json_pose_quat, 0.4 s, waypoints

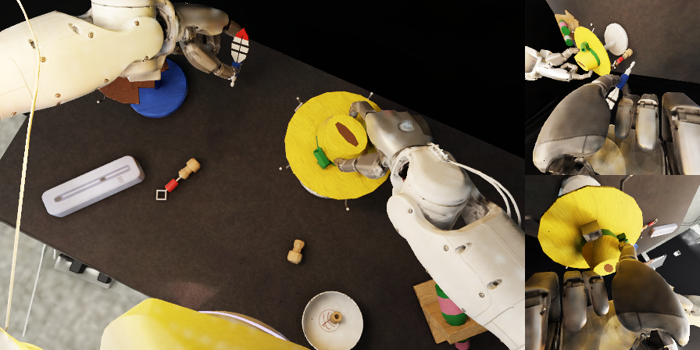R 519 2 198, -4 35 -94, -100 -9 1, 74, tips -53 -52 198, -54 -142 201, -22 -78 100, -2 -81 93, 16 -87 81. L 536 228 243, -12 -57 -81, 90 29 -33, 10, tips -39 85 186, -39 109 193, -20 79 100, 0 81 94, 18 85 83. Camera 246 37 955, 20 10 -98, 45 -90 0
{"right": {"position": [0.519, 0.002, 0.198], "rotation": [0.117, -0.726, 0.665, 0.132], "gripper": 0.074, "thumb": [-0.053, -0.052, 0.198], "index": [-0.054, -0.142, 0.201], "middle": [-0.022, -0.078, 0.100], "ring": [-0.002, -0.081, 0.093], "little": [0.016, -0.087, 0.081]}, "left": {"position": [0.536, 0.228, 0.243], "rotation": [0.114, 0.526, 0.794, -0.283], "gripper": 0.010, "thumb": [-0.039, 0.085, 0.186], "index": [-0.039, 0.109, 0.193], "middle": [-0.020, 0.079, 0.100], "ring": [0.000, 0.081, 0.094], "little": [0.018, 0.085, 0.083]}}

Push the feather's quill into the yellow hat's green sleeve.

{"right": {"gripper": 0.031, "middle": [-0.022, -0.078, 0.099]}, "left": {"position": [0.520, 0.152, 0.250], "rotation": [0.252, 0.376, 0.740, -0.498], "gripper": 0.000, "thumb": [-0.039, 0.085, 0.187]}}
